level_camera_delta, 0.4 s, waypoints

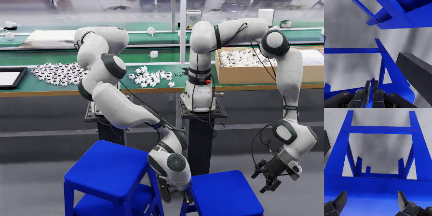R 443 1106 1050, -58 81 -10, 20 2 -98, 89. L 105 1103 985, 15 92 37, -27 -33 91, 10. Camera 891, 0 54 84, 100 0 0

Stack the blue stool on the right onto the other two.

R501578490498500498501 L514569494501500498490
